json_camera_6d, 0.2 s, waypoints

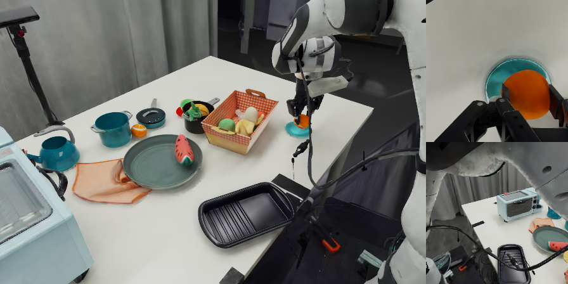R 325 -80 1047, 7 81 58, -92 28 -27, 46. Camera 642, 0 -79 -61
{"arm": {"position": [0.325, -0.080, 1.047], "rotation": [0.384, 0.512, -0.768, -0.921, 0.278, -0.275], "gripper": 0.046}}

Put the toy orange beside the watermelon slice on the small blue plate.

{"arm": {"position": [0.323, -0.077, 1.065], "rotation": [0.392, 0.518, -0.760, -0.918, 0.275, -0.286], "gripper": 0.005}}
